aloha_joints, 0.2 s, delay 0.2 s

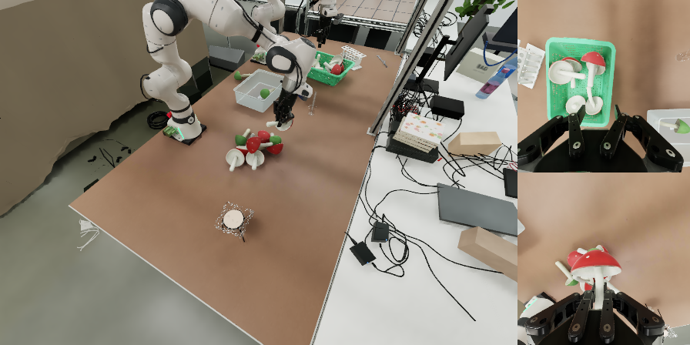R joints -3 16 18 -108 -15 108 -38, 543 -431 221, -18 -22 -96, 86 -51 -5, 18. L joints -33 -10 16 -135 4 127 -13, 469 398 254, 5 0 -100, -11 -99 0, 65. Camera 851 -1144 874, -31 51 -80, 87 48 -2
[-0.573, -0.175, 0.286, -2.355, 0.066, 2.217, -0.220, 0.74, -0.047, 0.283, 0.314, -1.878, -0.254, 1.881, -0.658, 0.21]

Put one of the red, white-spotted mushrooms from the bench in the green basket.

[-0.607, -0.262, 0.220, -2.395, 0.031, 2.186, -0.348, 0.74, -0.025, 0.253, 0.342, -1.866, -0.127, 1.782, -0.536, 0.00]
